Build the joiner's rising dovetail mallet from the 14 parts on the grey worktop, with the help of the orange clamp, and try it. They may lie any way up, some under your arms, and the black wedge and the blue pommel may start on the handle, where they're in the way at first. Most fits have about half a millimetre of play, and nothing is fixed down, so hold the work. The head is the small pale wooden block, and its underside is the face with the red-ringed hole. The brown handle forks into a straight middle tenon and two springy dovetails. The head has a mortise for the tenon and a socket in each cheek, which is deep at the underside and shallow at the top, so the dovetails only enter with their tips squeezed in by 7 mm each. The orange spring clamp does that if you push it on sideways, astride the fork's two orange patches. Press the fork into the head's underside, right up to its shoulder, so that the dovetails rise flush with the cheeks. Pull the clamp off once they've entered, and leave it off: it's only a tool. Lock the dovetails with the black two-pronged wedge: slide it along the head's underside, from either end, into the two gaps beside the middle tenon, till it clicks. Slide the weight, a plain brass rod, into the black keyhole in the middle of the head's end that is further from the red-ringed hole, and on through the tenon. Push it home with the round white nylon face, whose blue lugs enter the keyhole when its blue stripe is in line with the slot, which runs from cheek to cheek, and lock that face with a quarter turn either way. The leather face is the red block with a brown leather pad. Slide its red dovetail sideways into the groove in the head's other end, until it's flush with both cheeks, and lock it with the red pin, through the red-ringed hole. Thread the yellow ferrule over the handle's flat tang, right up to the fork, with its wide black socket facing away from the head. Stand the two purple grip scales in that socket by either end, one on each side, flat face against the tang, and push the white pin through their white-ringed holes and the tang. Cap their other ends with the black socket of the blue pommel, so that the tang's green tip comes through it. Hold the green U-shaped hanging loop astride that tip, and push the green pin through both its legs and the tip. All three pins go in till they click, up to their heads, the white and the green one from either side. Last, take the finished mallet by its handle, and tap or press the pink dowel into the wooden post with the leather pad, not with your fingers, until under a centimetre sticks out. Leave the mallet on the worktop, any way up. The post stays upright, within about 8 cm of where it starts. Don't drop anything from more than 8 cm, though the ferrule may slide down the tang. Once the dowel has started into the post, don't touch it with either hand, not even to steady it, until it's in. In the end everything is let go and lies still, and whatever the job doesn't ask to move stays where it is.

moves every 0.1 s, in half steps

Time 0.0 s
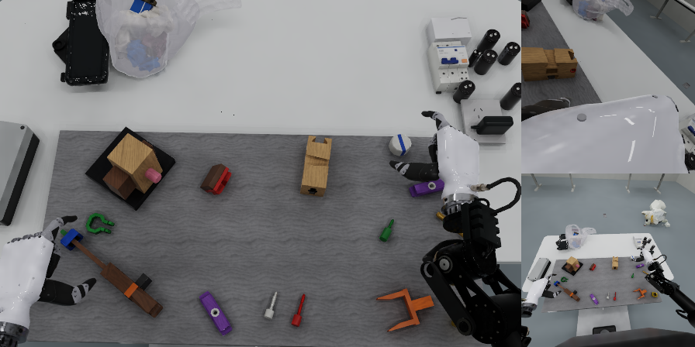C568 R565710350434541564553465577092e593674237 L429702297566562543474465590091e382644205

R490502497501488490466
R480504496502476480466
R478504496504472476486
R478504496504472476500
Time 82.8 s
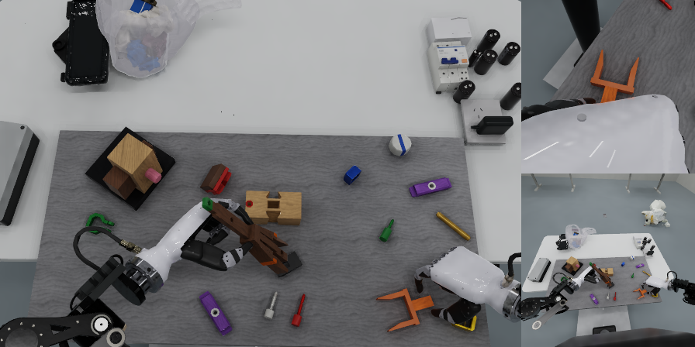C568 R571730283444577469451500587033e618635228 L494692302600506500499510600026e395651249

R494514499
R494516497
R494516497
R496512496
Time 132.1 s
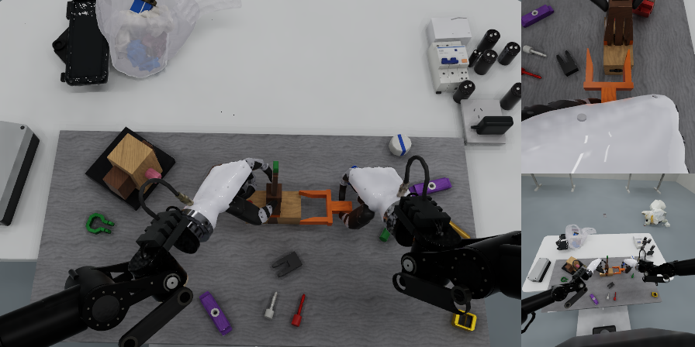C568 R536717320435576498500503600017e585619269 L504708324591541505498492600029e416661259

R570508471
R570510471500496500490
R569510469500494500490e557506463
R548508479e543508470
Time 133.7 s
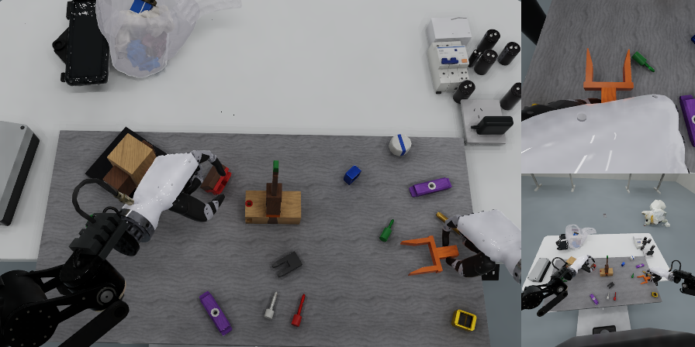C568 R580723302438578493488500599017e610620247 L481696323586550511500479598029e397650252

R531514485 L443500493511500513500
R525516488500498498490 L433500492513500515500
R531520485e511516487 L421502491514498517500
R519514488e511514485 L443502493509498513500
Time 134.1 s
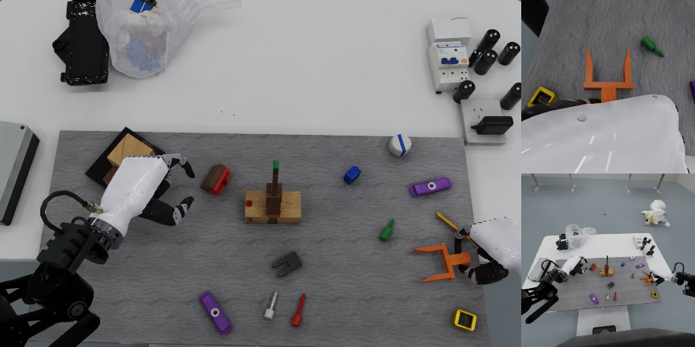C568 R586726299439579492487500599017e612622245 L469696322580557516503470595029e391645247

R509516493 L443502493509498513500
R500520498 L433500492514500517500e472486460
R498524498 L421502491514498519500e469484453
R496518498 L443510487505498514500
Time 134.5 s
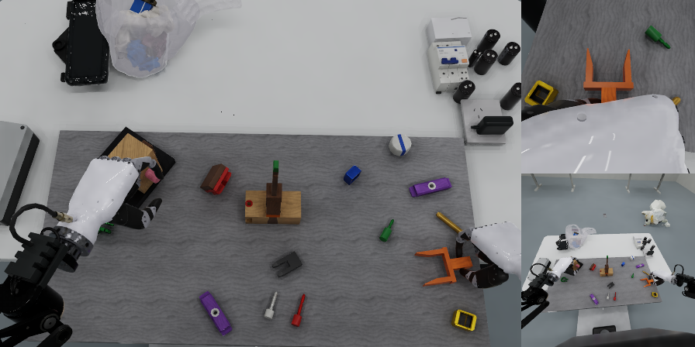C568 R587730299439579492488500599017e612625245 L457695321574564522506462592029e386642240

R496518500 L443506489507498513500
R496520500 L435498492514500517500
R496524500 L423502489514498519500
R496518498 L443504491509498513500e487492465
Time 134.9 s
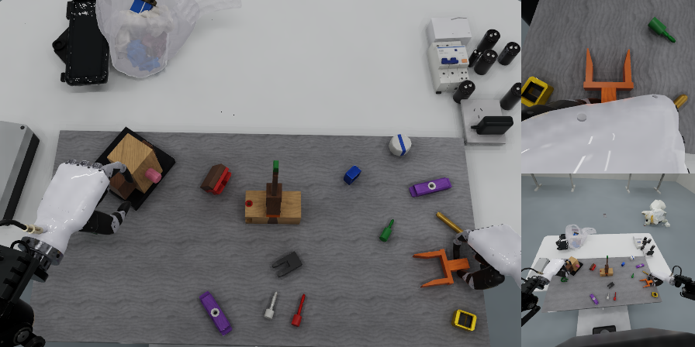C568 R587734299439579492488500599017e611628247 L445694320567569528510453588029e383638235

R496508498500498500516e505512491 L443504491509498515500e489494463
R496504498500498500516e509508487 L436512484510500517500
R500502496498500500512 L431508488510498517500
L441502491507498513500
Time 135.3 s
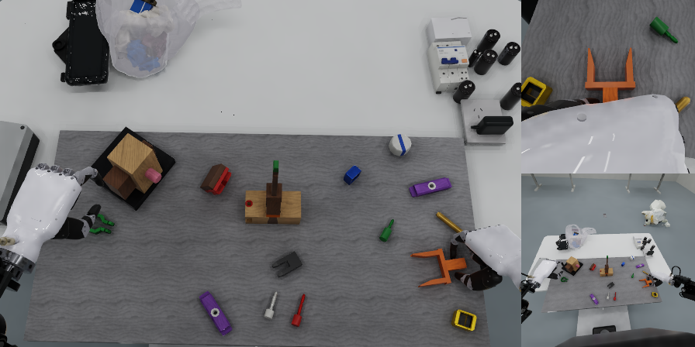C568 R587734299439579492487500599024e611630246 L434694318559573534515448584029e381636229

L467502495503498508500
L474502496503498508500e498508476
L473502494505500508500e497510472
L472520482501500506500
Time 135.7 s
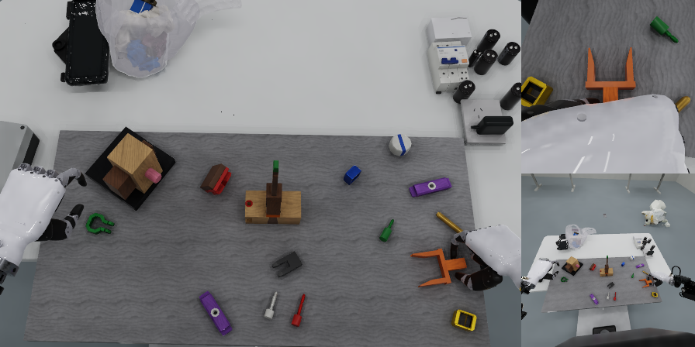C568 R587734299439579492487500599024e611629246 L429693318556574537518446582029e380635226

L477510492503498506500
L482500498
Re505506489 L484500498502500504500
Re507506489 L486500497e500510480
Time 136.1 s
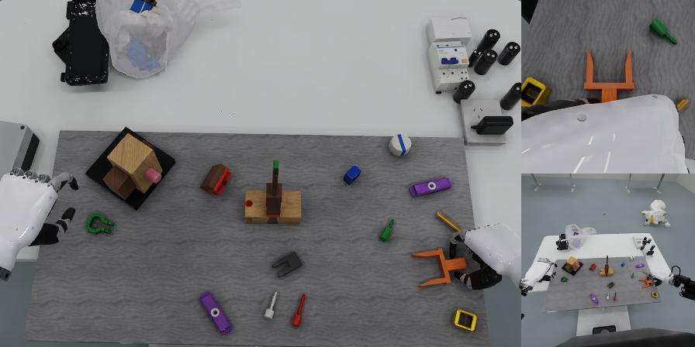C568 R586734299439579492486500599024e612630245 L425693317553575540519444580029e379635224

L486500499502500504500e500514478
L489516487
L489508493498498502500
L494502499
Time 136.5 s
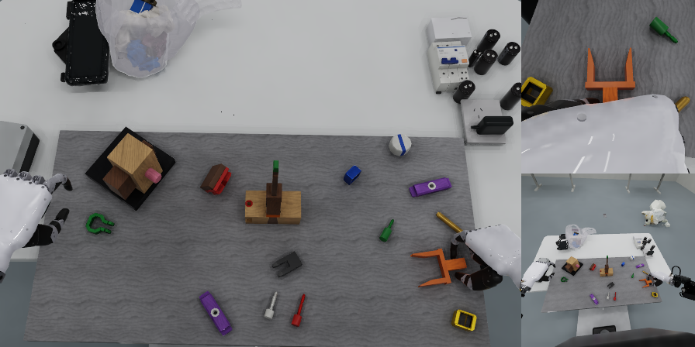C568 R587734299439579492487500599024e612630244 L423694316552576540520444581029e380637222

Le501510488
Le501510490
L501510492
L502504496
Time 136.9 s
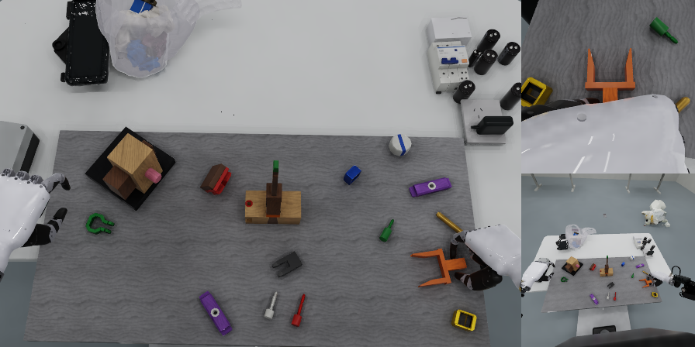C568 R586734299439579492487500599024e612630244 L422694316551576540520444581029e380637220

hold
hold
hold
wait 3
R500480500 L528510499489504495536
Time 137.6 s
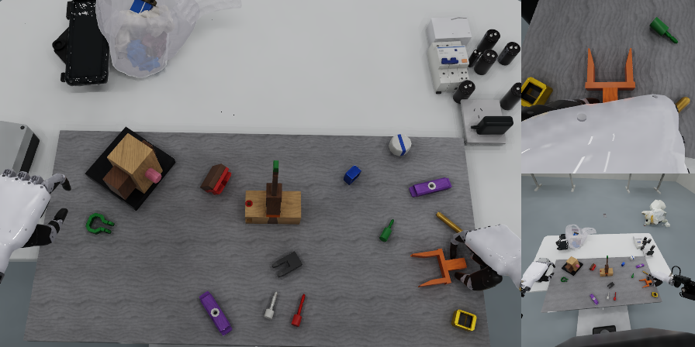C568 R586734298439579491487500599024e613629244 L423695316552577538520446582037e380638221

R500458500 L556518501479506490536
R502454504 L565512504481508490519
R486460503502498502512 L567510506481506490505
R470462503500494504512 L573512505477506490500
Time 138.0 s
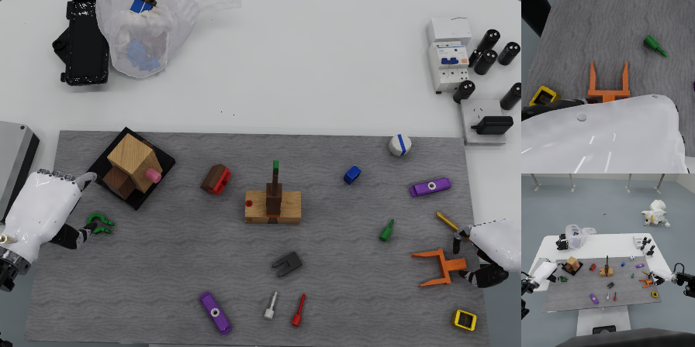C568 R584725299438578491485500599031e614624241 L435699316558578523520459589061e381641225

R464464503498494504508 L573510505479506492500
R452478506500494504500 L573510507479504494500
R436490508501490506500 L575512507478504496500
R424496507499488508500 L579510509480504496500
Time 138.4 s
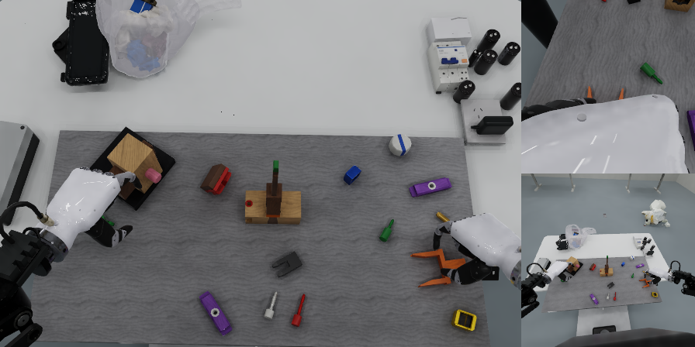C568 R574722299436576487480500598034e613622242 L448703316560579508521474594061e385646232

R450498505498492504500 L555502509488502497500
R452500502498492504500 L553506511488502499500
R438502506498490504500 L561518512484502501500
R422502505499488506500 L578516515482504502500
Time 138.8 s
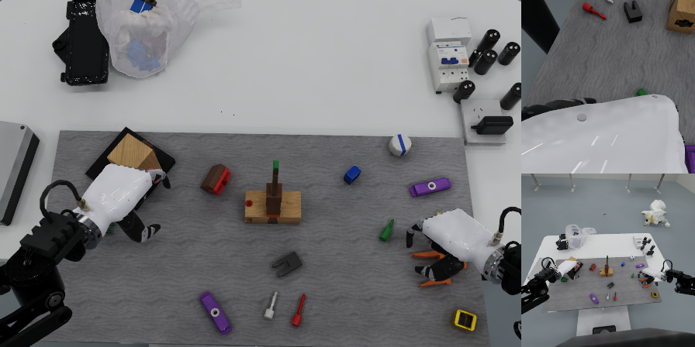C568 R563722300435574482474501597034e611624246 L459707318559580498522486597061e390651240

R450500503499492506500e493516513 L553506513488502501500
R452502502498494504500e493518511 L554506517492502501500
R444506503498494504500 L560520517486500505500
R426504503499488506500 L578520519484502505500
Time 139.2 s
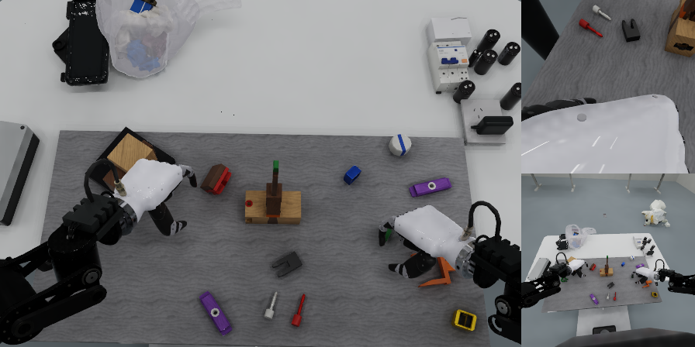C568 R552723301434572478469501595034e608627250 L469710320557582490522497598061e399656249

R450504501498492504500 L558508517490502503500
R452504502498494504500 L558510515492502505500e555522533
R440504504499492506500 L562520516489500509500e572524539
R428504503499488506500 L582522514487500507500
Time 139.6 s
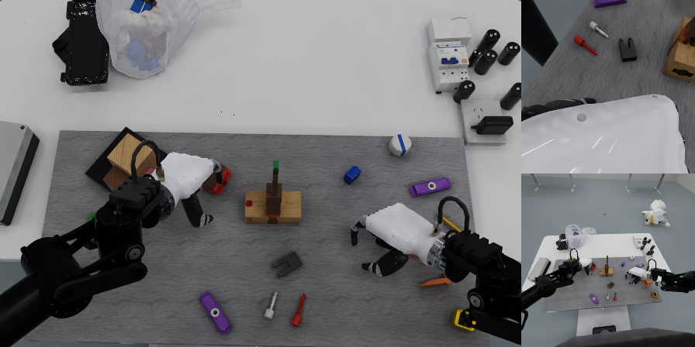C568 R541723302433569473463501593034e604630255 L480714324552584483521506597061e411660257

R452504502498492504500 L561510510490500505500
R448504503498494504500 L553508507492502505500
R442504503498494504500 L547512510493500509500
R438504500498492504500 L549512509495500507500
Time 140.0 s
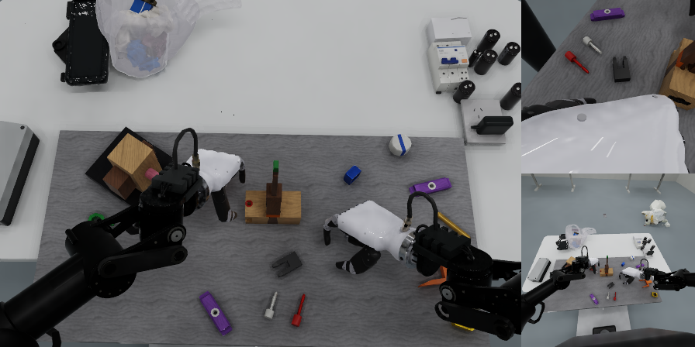C568 R530724302432567469459500591034e599633260 L489717326548585478520513597061e422660263

R452504500498492504500 L545506508496500504500
R462502502500494502500 L524504504
R470502503500496502500 L512498501
R474500500e490514505
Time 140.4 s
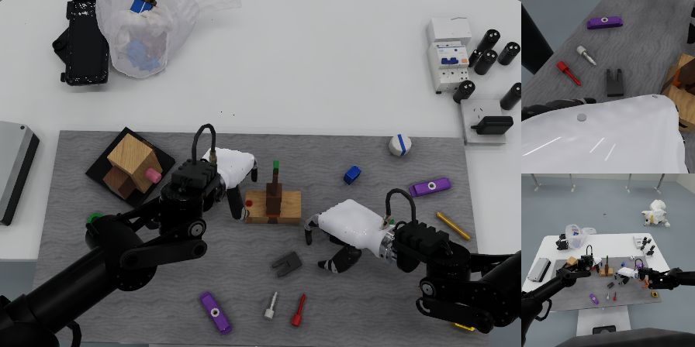C568 R523725302433566467456500590034e596635263 L493718326547586477520515597061e428660265

R478500500498498502500
R482502500
R484502501500498502500
R486500501 Le497488508
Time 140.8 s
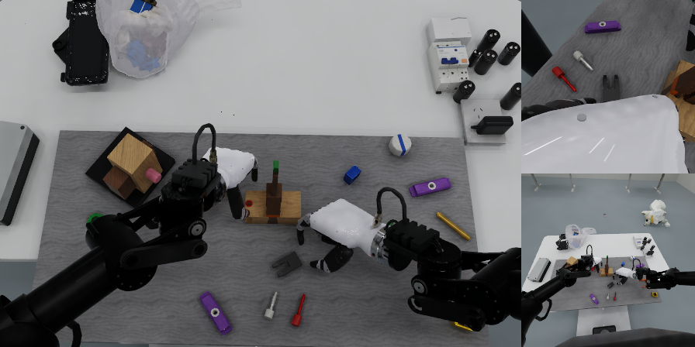C568 R520725303432565466455500589034e594637263 L494718326547586477520515597061e428660265

R486500501 Le495486509
R486500501500498502500 L495496507
R488500501
R494500501
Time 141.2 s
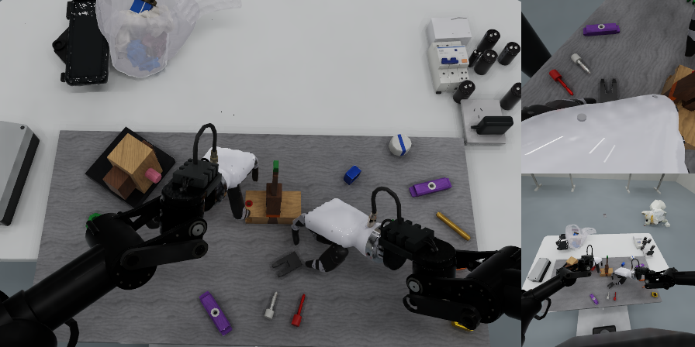C568 R518725303432565465454500589034e593637264 L494718327546586477520515597061e427659266

hold
hold
hold
hold
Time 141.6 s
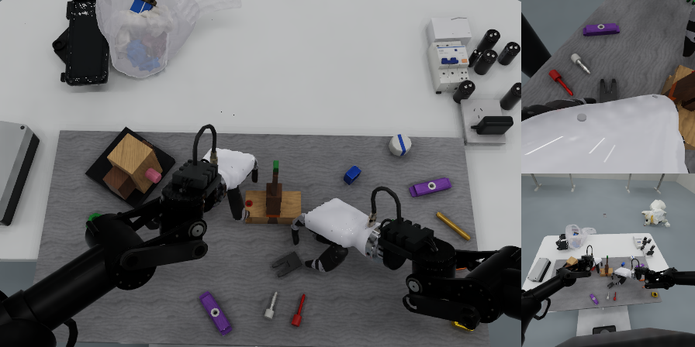C568 R518725303432565465454500589034e593638264 L494718326546586477520515597061e427659266

R492512497500498500500 L506516499
R489524495 L510530497
R489526495500496500500 L513534493498498498500
R493522495 L513528491
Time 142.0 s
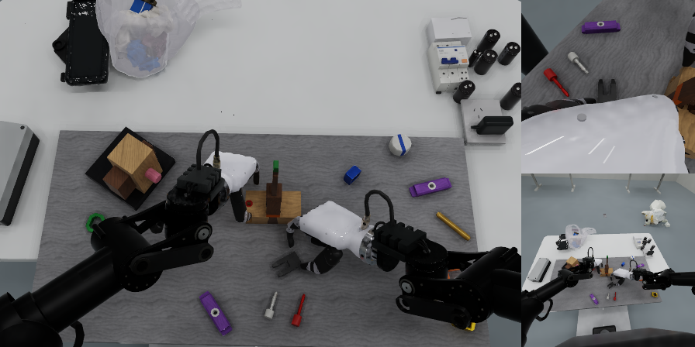C568 R516729302433564464452499588034e591640265 L495723326547586478519515597061e429660265

R494518497 L511524491
R495516494 L509518493
R496514496 L505516493
R498514496 L505516493
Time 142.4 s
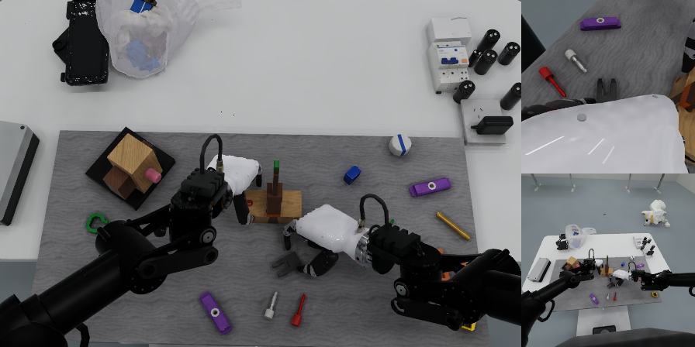C568 R514731302433564464452499588034e590642265 L496725326547586479519514597062e430661265

R498514496 L505518491e505494506
R498510496 L505518489e503492506
R498508496 L504498504
R498510498
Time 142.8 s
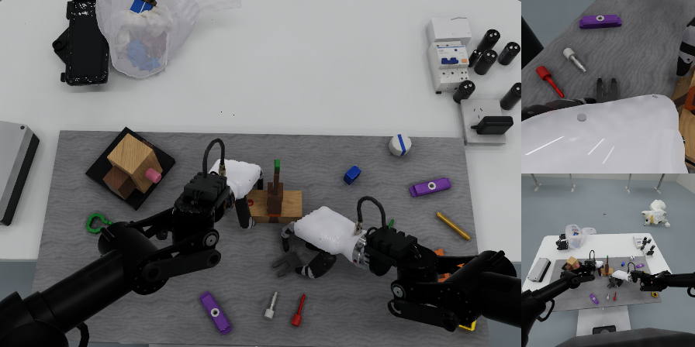C568 R514733301433564464452499588034e589644266 L496727325547585478519515597062e431660266

R500508498
R500504498500498500464 L502502498500500500460
R500502498500498500464 L500502498500500500460
R502502498500498500478 L500502498500500500460
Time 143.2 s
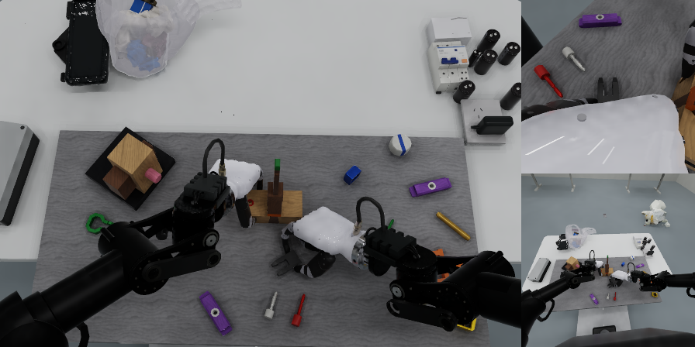C568 R513734301433564463452499588026e588644266 L496727325547585478519515597052e431660266

R502502498500498498478 L500500500500500500460
R502504498500500498478 L500500500500500500460
hold
hold
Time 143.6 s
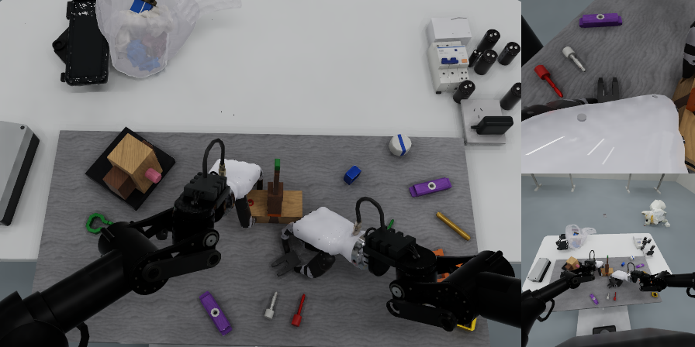C568 R514734301433564463452499587026e589643266 L496727325547585478519515597052e431660266

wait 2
R502472500
R502444500
R518424524500516504490
R536422543498530504490
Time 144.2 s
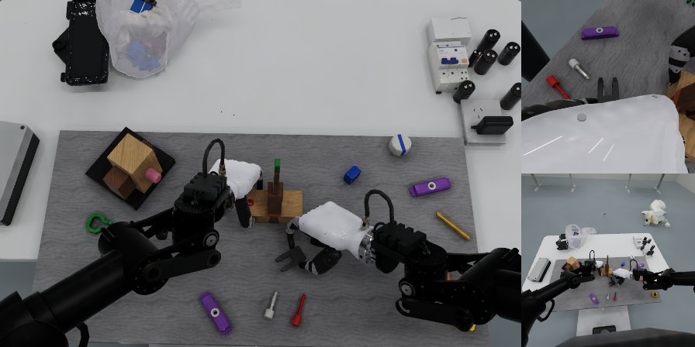C568 R516724303431564467458501591026e592638265 L496727325547585478519515597052e431660266

R541442556500536504490
R530458561504536504490
R522478562502538502490
R516488563502536502490
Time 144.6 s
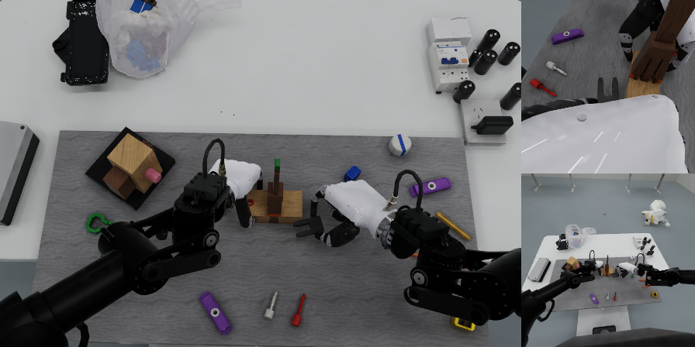C568 R523718315424564487484500599026e596635263 L496727325547585478519515597052e431660266

R506494540502522502490
R499504530502516500490e490520505
R495510535502518500490e485524507
R495510533500516500490
